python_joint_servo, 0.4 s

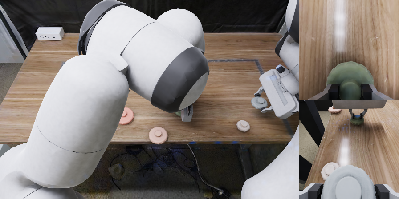R joints 7 23 -36 -134 52 119 -114, 411 -397 105, 0 57 -82, 100 0 0, 62. L joints -52 37 13 -121 -18 157 -70, 445 -98 31, 1 0 -100, 100 0 1, 26. Camera -98 54 781, 62 -1 -79, -2 -100 0
right.servo_j([0.123, 0.394, -0.625, -2.342, 0.899, 2.086, -1.984])
right.gripper.move(0.062)
left.servo_j([-0.911, 0.644, 0.218, -2.114, -0.323, 2.732, -1.227])
left.gripper.move(0.026)

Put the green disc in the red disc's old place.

right.gripper.move(0.020)
left.servo_j([-0.910, 0.649, 0.218, -2.107, -0.323, 2.725, -1.227])
left.gripper.move(0.000)
